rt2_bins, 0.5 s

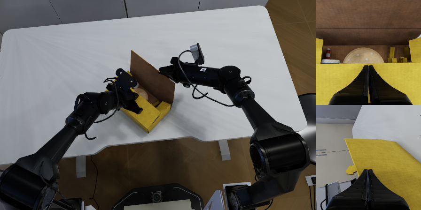R 412 -59 168, 42 81 -40, -16 -37 -91, 0. L 360 45 91, 40 -41 -82, -71 -71 1, 0. Camera 31 -22 854, 36 -2 -93, -7 -100 -1

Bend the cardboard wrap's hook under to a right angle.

0 142 129 143 128 128 128 255 130 127 122 128 128 128 255
